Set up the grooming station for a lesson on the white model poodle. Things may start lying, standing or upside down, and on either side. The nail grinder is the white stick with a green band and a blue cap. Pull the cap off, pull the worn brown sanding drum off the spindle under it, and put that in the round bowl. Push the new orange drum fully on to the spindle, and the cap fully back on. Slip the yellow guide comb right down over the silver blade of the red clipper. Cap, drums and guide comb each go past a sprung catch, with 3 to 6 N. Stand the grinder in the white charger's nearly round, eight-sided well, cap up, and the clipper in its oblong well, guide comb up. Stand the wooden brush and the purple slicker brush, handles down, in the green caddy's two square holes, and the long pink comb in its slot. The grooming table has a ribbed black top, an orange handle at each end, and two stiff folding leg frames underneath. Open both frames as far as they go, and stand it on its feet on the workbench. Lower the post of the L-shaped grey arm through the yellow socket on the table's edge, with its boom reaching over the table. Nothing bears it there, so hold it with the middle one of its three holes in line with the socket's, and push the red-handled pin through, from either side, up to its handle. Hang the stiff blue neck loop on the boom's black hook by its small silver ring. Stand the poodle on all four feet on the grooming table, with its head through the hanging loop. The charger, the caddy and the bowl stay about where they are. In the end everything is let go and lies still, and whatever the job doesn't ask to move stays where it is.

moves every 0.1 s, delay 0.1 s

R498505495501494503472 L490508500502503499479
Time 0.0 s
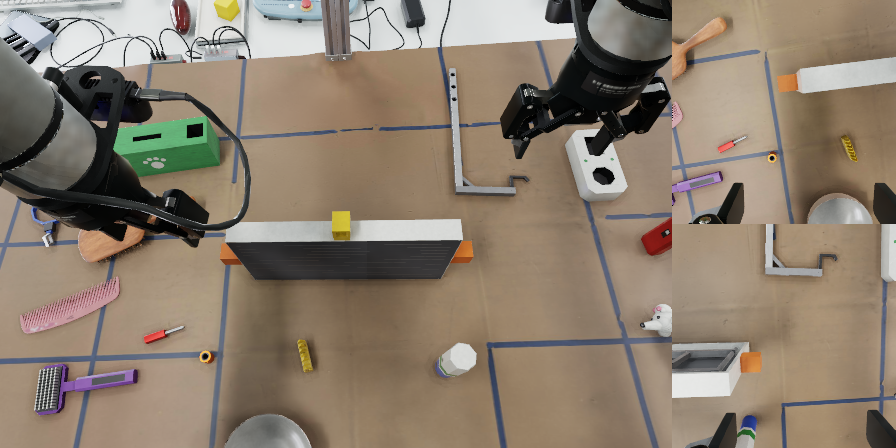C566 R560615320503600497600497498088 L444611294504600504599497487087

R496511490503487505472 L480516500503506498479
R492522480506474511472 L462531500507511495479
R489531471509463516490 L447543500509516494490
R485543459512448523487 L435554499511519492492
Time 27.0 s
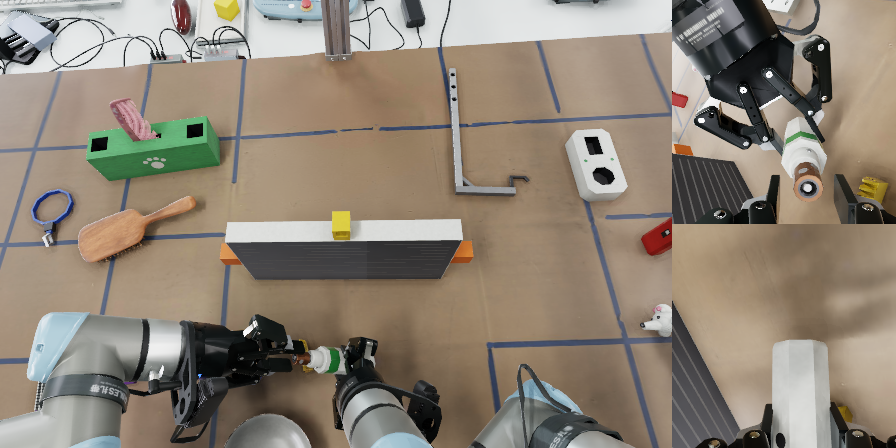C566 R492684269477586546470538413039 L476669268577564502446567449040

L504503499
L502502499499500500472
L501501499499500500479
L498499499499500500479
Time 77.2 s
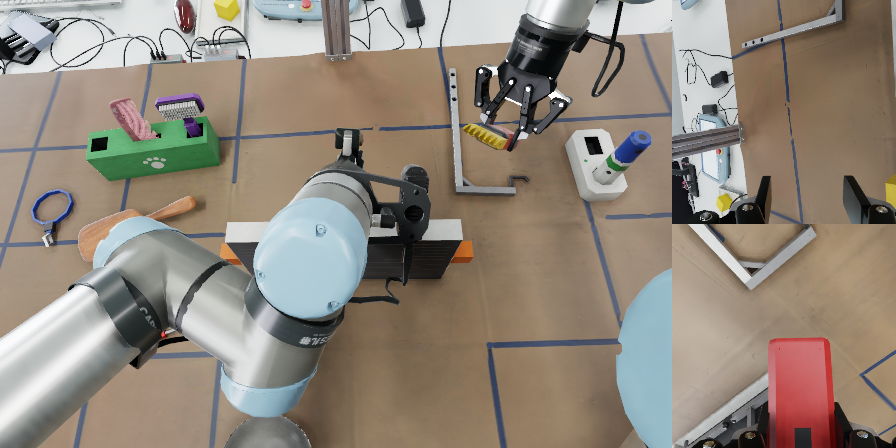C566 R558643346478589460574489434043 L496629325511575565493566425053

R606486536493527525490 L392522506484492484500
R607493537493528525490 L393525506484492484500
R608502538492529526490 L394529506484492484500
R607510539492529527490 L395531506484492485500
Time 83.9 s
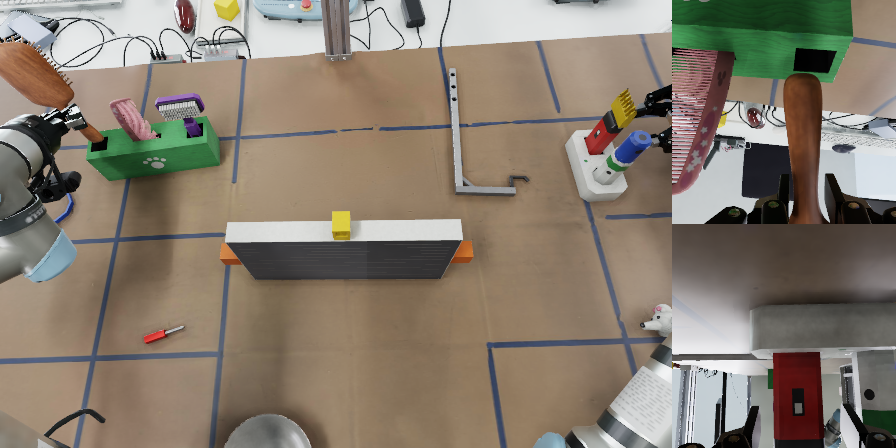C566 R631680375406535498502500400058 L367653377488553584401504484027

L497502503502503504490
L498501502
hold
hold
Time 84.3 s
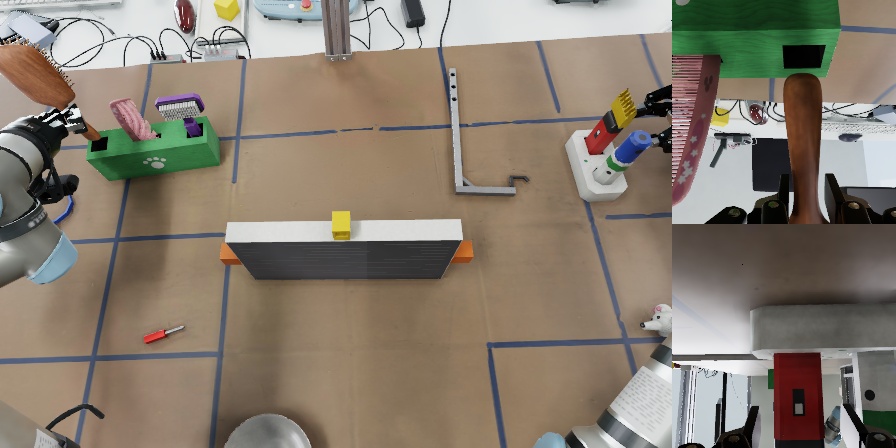C566 R631680375406535498502500400058 L366653378489550586401500487027

hold
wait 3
L500505499
L500510499501500500490
L500514499
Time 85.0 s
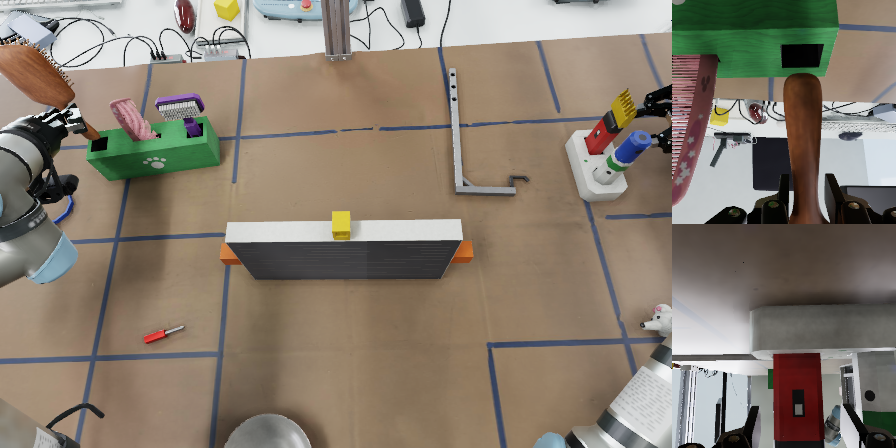C566 R631680375406535498502500400058 L366654378489550586401499488027

L500516499
L500520500
L500523501
L500531502
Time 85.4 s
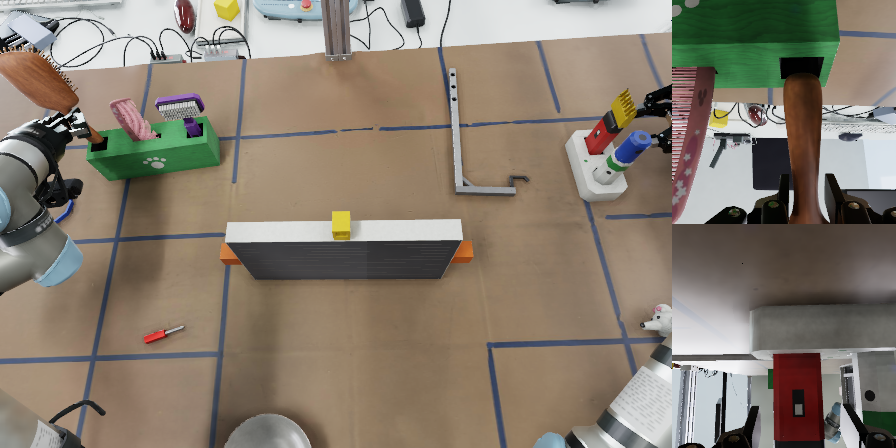C566 R631680375406535498502500400058 L366657378489549587401499488027

L500539504
L500545505
L500548506
L500543505
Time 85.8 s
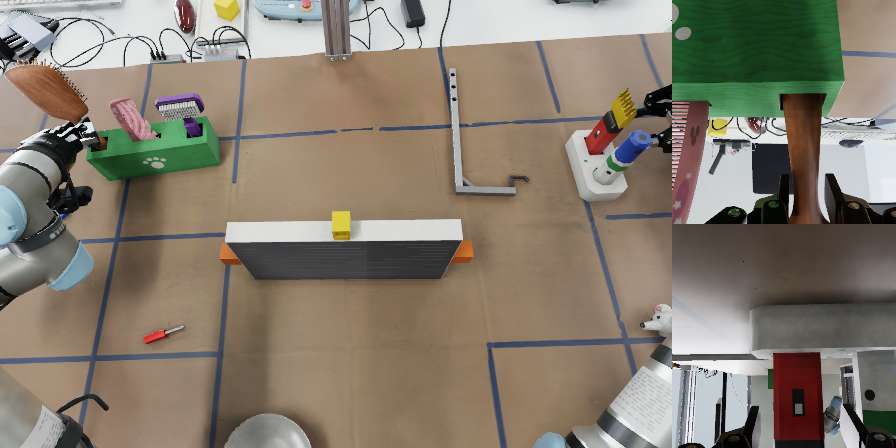C566 R631680375406535498502500400058 L366666379489549587401500488028

L500537504
L500525503
L500516501
L501509501
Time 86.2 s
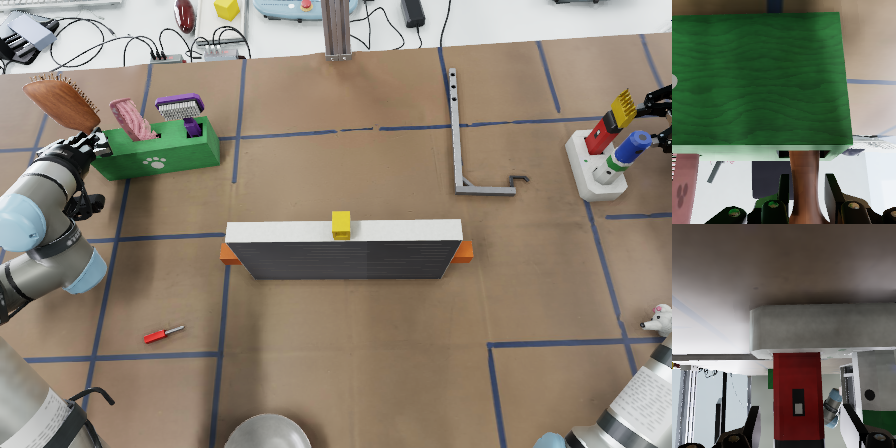C566 R631680375406535498502500400058 L366675380489549586401500488028

L501504500
L501502500
hold
hold
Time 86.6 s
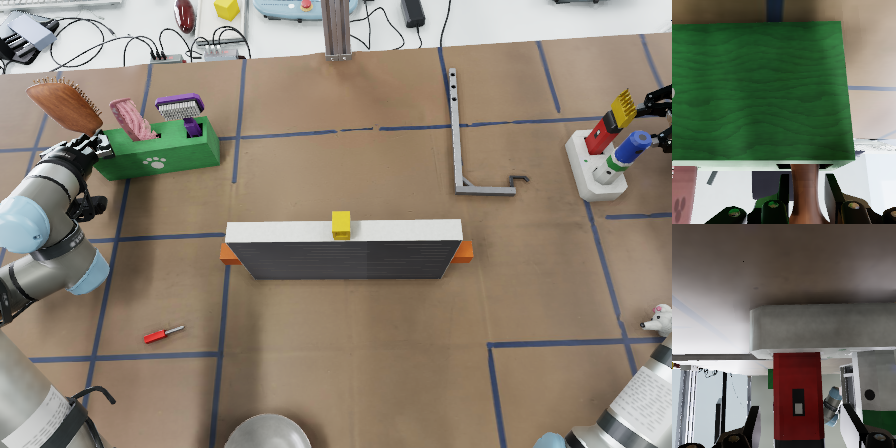C566 R631680375406535498502500400058 L366676380489549587401500488028

hold
R502484499 L500500500500500500522
R504469499 L500500500500500500522
R502440500 L501494489500500500522
R500417500 L503487477500500500522
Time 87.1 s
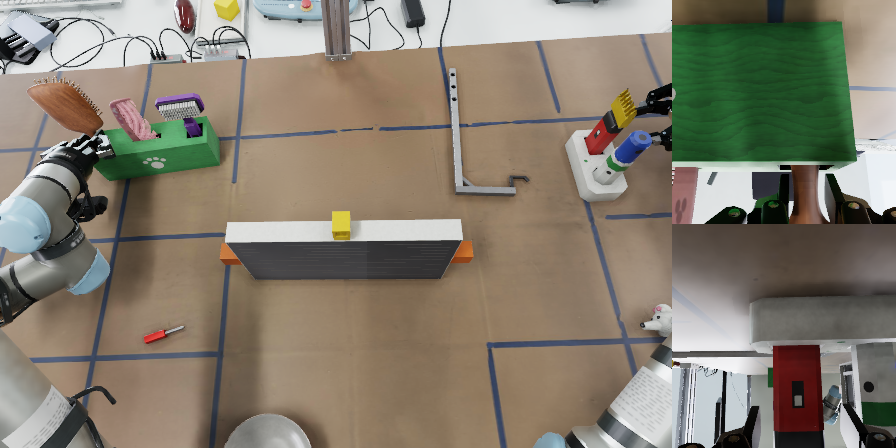C566 R631676375406535497503500400058 L366676380489549587401499488031

R485402495495498497500 L507482465497499495528
R470394491491495495500 L511476456495498491512
R450405476480489489500 L521483455485495477510
R434417464471484483500 L530490457476492465510
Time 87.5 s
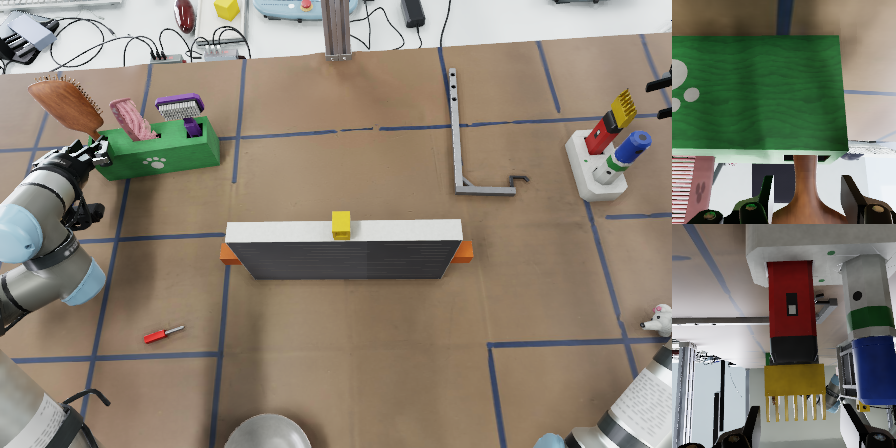C566 R629656374407536495504496400058 L368673373490551585401503487053

R423438448463479478500 L539497458466487454500
R418456436457476475500 L546501458459483447500
R419473427455475473500 L551503455452477443500
R422486422453474472500 L555502454447474442500
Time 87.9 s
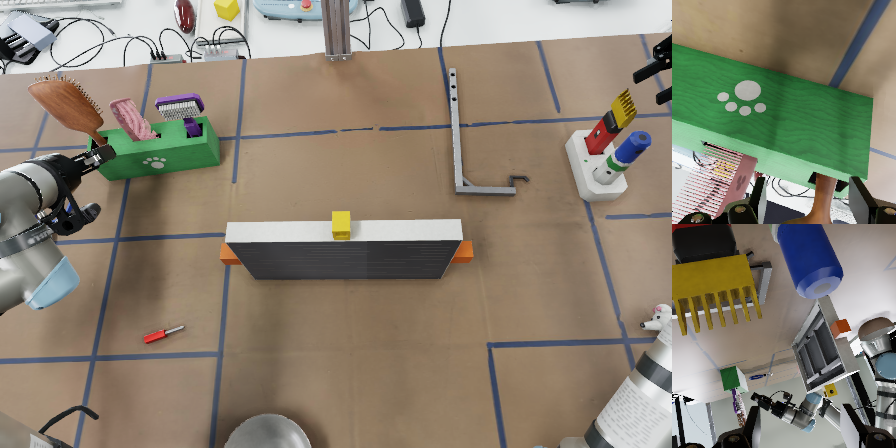C566 R611639363416545469517467407058 L375673364505572570409531474059

R426499419453474472500 L559501452442469442500
R428508418452473472500 L561500450436465443500
R429520420453473472500 L563499449430462445500
R429529422453473472500 L565498448425460448500
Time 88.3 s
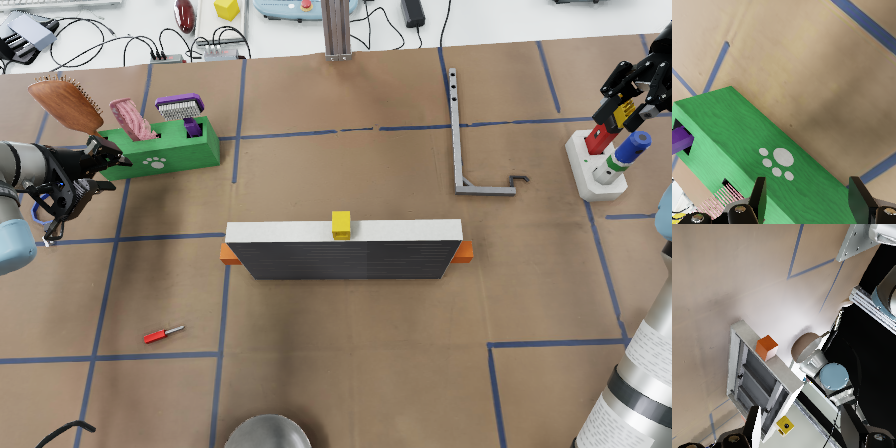C566 R593638344437543435523430432058 L387675354530587539436548440059

R428541428454474473500 L566497447420458453500
R427551433454474473500 L566498447415458457500
R425563446458476475500 L565497448412460463500
R424573458461478478500 L563497450411462468500
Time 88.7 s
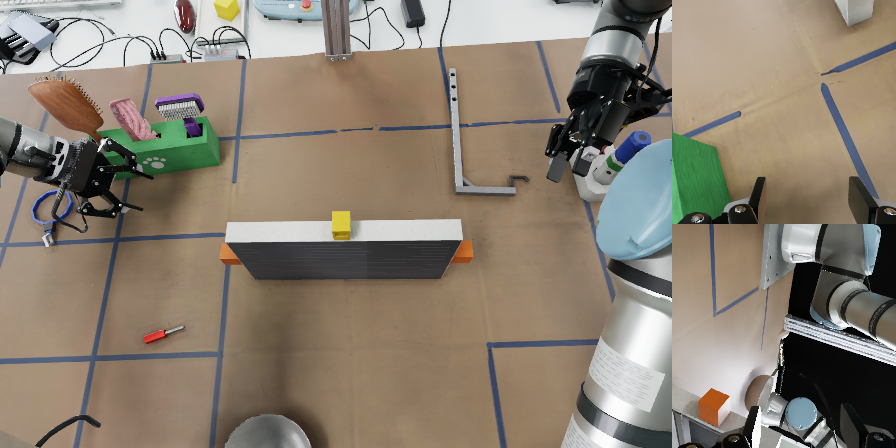C566 R576646327462524411515406469058 L402676343558581501476518404059

R425579477471483483500 L560497453410466474500
R427582493479488488500 L558497456411470478500
R436569504488493493500 L555497459411474482500
R444556510493497496500 L553498461411478485500
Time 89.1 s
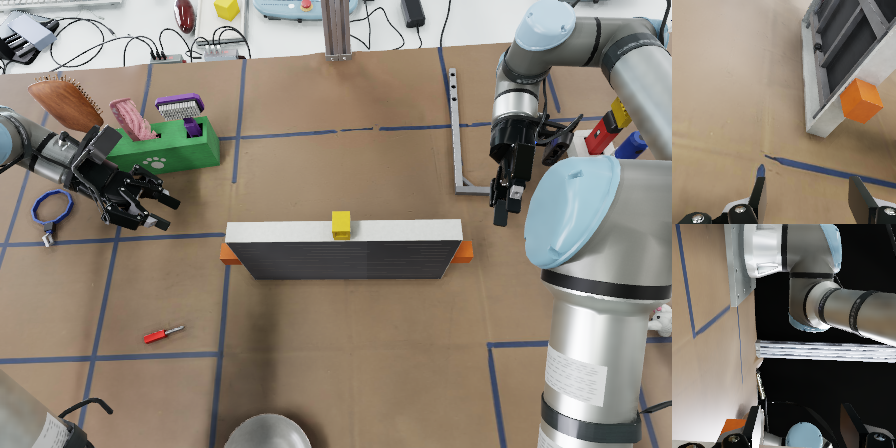C566 R558664320479504402502400496058 L417676331580552470501449414059

R460537509496499498500 L547498465419483489500
R474523506 L542499469426487491500
R485513503 L533499476441491494500
R493507501 L526499482453494495500
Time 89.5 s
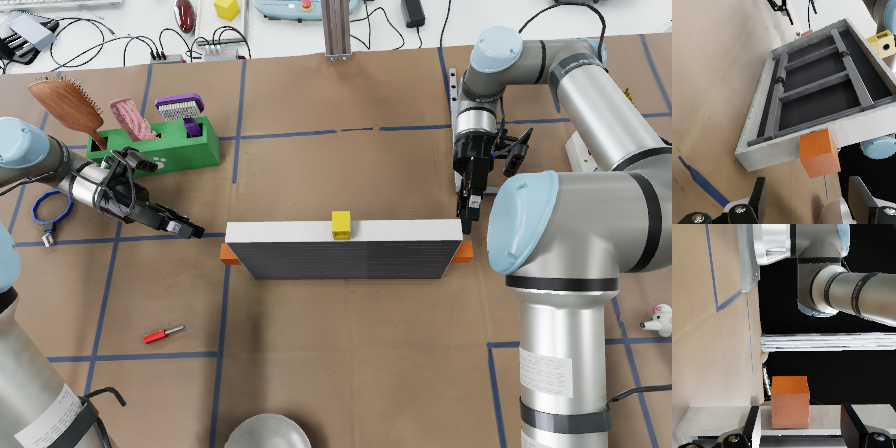C566 R547674322481500402500400500058 L429676322590517460503406466059

R496504500 L517499489469496497500
R498503500 L511499493481498498500
R499502500 L506500496489499499500
L503500498495500499500
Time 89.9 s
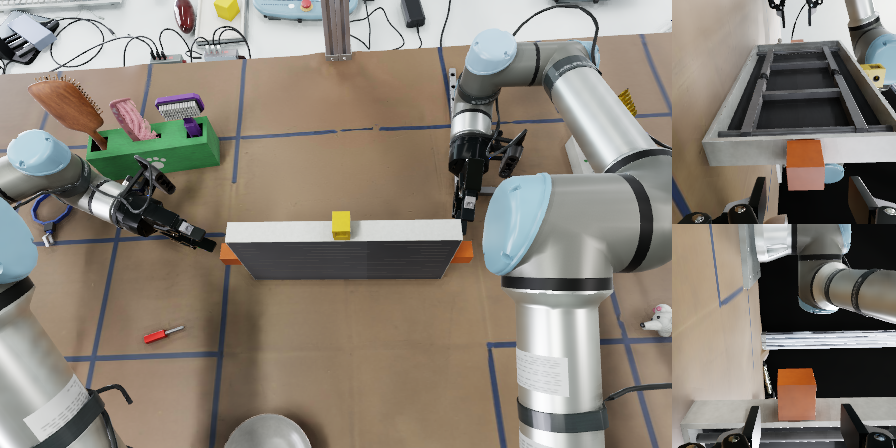C566 R546675322481500402500400500058 L434676319592502461500400496059

hold
hold
hold
hold
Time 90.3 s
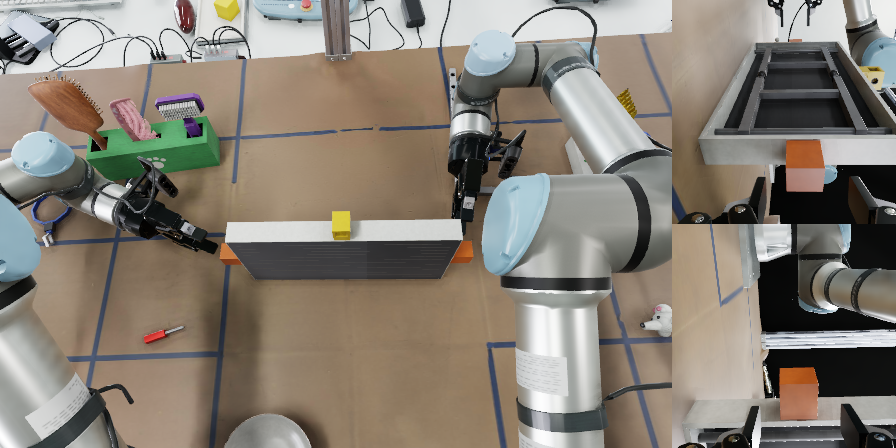C566 R546676322481499402500400501058 L434676318592500461500400500059

hold
hold
R498499490501499500500 L509499495
R496498481501498500500 L518499490
R495498473 L525499487
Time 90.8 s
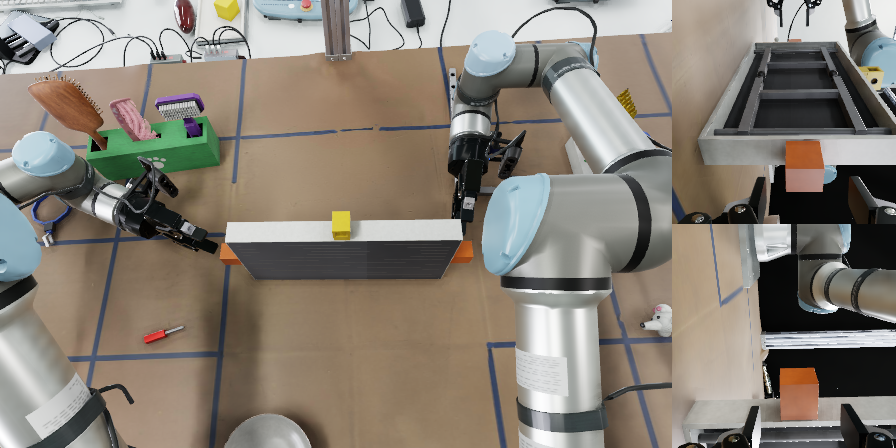C566 R546676322481499402500400501058 L435676318592500460499400500059

R493497469 L529498486
R494498469 L529498486
R494498470 L528498487
R495499478 L521498491
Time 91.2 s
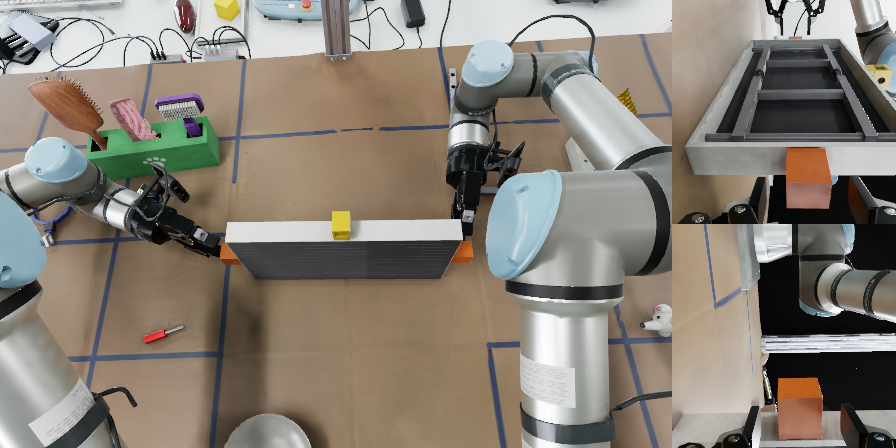C566 R544676315482500402500400500058 L441676315592499460499400500059

R497499485 L514498494
R498498491500499500460 L508497497500500500460
R499498495500499500460 L504497498500500500460
R499498498500499500460 L502497499500500500460
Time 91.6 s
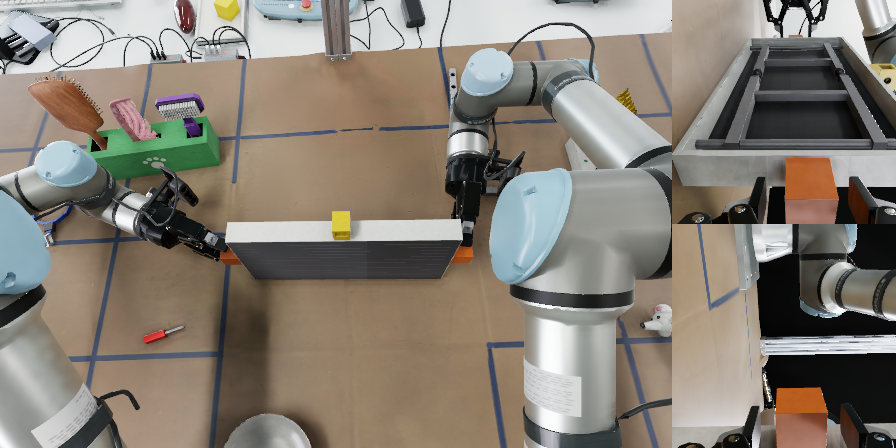C566 R544675311482500402500400500058 L445676313592499460499400500059

R499498499 L500497499
R499498500500500500460 L500498500500500500460
R499498500500500500467 L499498500500500500466
R499499500500500500466 L499499500500500500466
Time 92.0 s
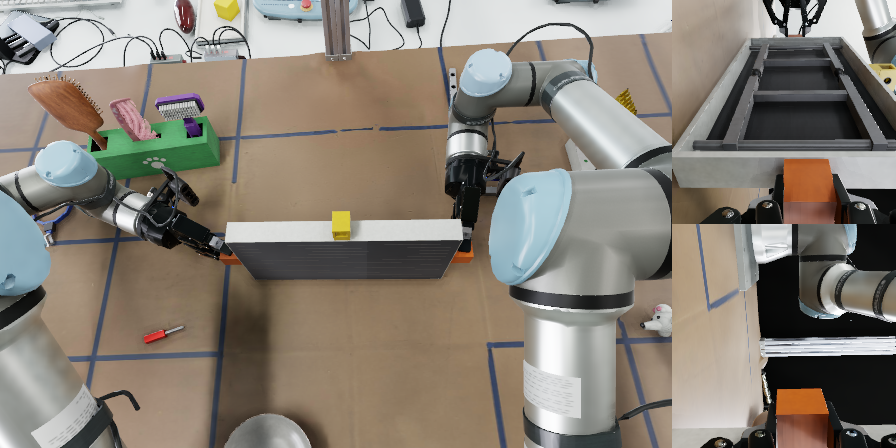C566 R544675310483500401500400500034 L446676313592499460499400500034

R499499500500500500466 L499499500500500500466
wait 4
R500499500 L500499500
R499497500 L500497500
R499494500503501500490 L500495501502500500490
R499492501505501500490 L500492501505500500490
R499493501513501500490 L500492501512500500490
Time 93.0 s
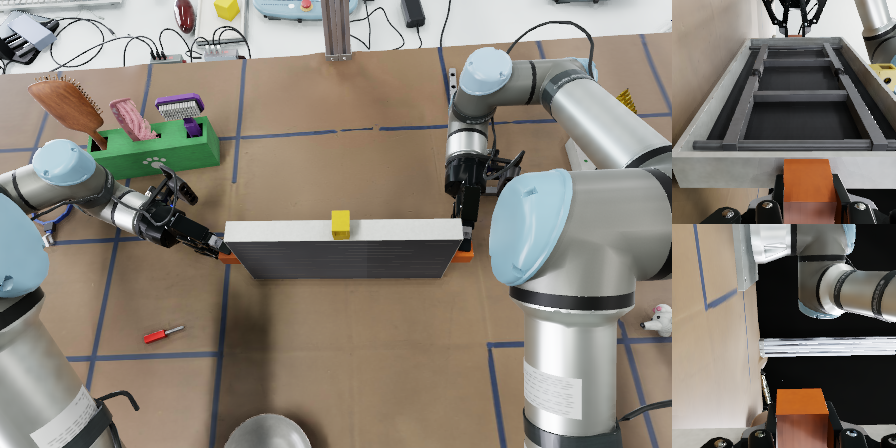C566 R544674310483501401500400499034 L445674313592500460499400499034

R499494502519501500490 L500493502519500499490
R499497503528501500490 L500496503528500499490
R499499505535500500490 L500498503535500499490
R499504506542500499490 L500503504542500499490
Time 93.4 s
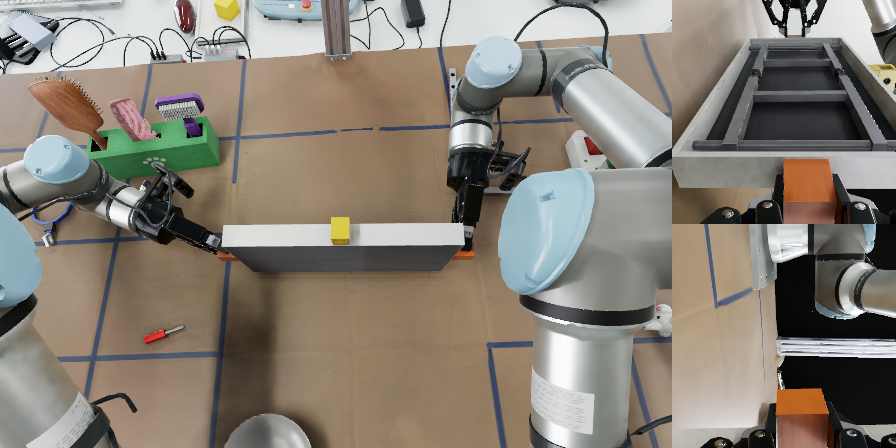C566 R543673310483515403500401485034 L445673313592505461499401485034

R499509507548500499490 L500508505548500499490
R499516507552500499490 L500514506552500500490
R499521508555500499490 L500520507555500500490
R499527509557500500490 L500526507557500500490
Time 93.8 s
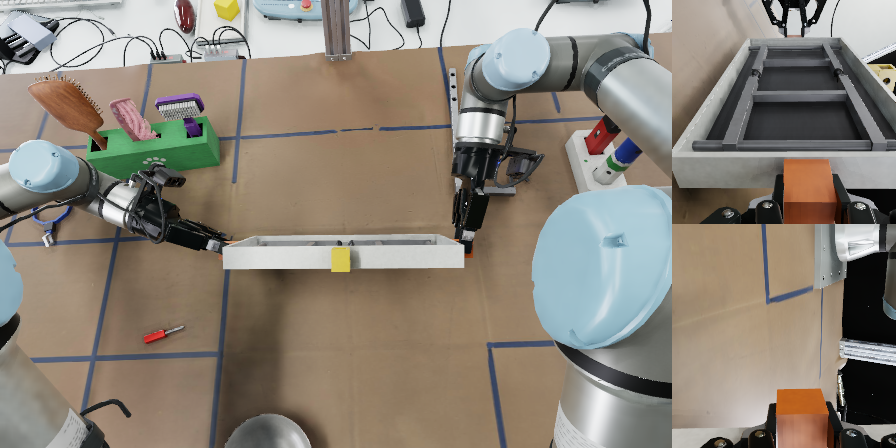C566 R544675312483550415499414450034 L445674314592519465499414449034

R499531510557500500490 L500530508557500499490
R499534510556500500490 L500534507556500499490
R499536509555500500490 L499536507554500499490
R499536508550500500490 L499537507550500499490
